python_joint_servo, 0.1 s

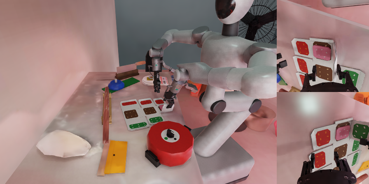R joints 65 70 -80 -115 -24 -38 51, 344 -163 80, 9 41 -91, 4 91 41, 48. L joints -90 35 107 -109 15 -15 -47, 346 -4 75, 7 -41 -91, 4 91 -41, 49. Camera 762 745 646, -25 -82 -51, -95 30 -1
right.servo_j([1.136, 1.222, -1.398, -2.015, -0.423, -0.668, 0.898])
right.gripper.move(0.048)
left.servo_j([-1.565, 0.604, 1.873, -1.902, 0.260, -0.262, -0.827])
left.gripper.move(0.049)

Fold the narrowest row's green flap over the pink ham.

right.servo_j([1.145, 1.243, -1.393, -2.013, -0.416, -0.683, 0.900])
left.servo_j([-1.563, 0.573, 1.867, -1.893, 0.252, -0.241, -0.834])
left.gripper.move(0.048)
